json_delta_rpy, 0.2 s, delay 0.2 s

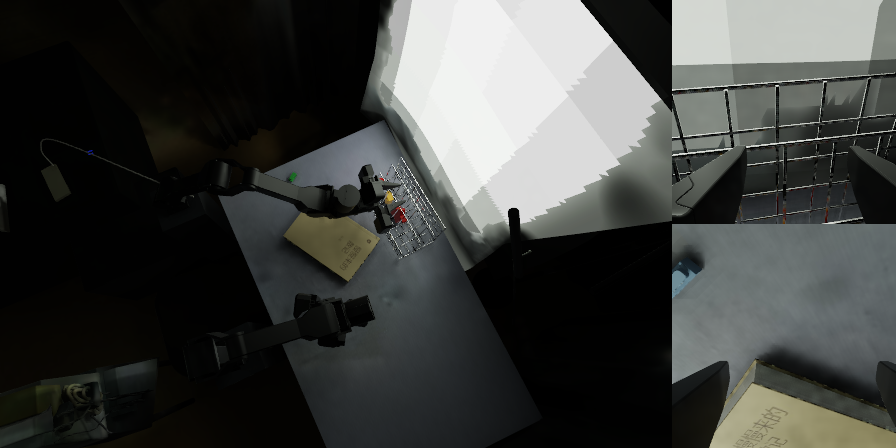R 315 -242 93, 16 25 -95, -85 52 0, 68. L 603 -51 141, 97 -14 -19, -14 -99 0, 46. Camera 293 -323 1193, 11 24 -96, 91 -42 -1

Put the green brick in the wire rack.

{"right": {"grip": 0.80}, "left": {"position": {"x": -16.6, "y": 2.4, "z": 12.6}, "rotation": {"roll": 0.0, "pitch": 0.0, "yaw": -0.6}, "grip": 0.54}}
